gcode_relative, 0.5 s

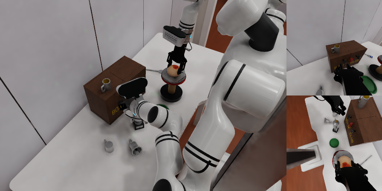R 278 -125 179, 5 17 -98, 96 -27 0, 52. L 366 143 167, 70 -38 -60, -48 -88 0, 26. Camera 6 583 849, 34 -56 -76, -85 -53 0

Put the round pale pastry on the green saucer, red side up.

T1 G91 G1 X0.3 Y0.4 Z26.4 A-0.1 B-0.1 C0.1 S45.1
T2 G91 G1 X0.0 Y0.0 Z0.0 A0.0 B0.0 C0.0 S25.0
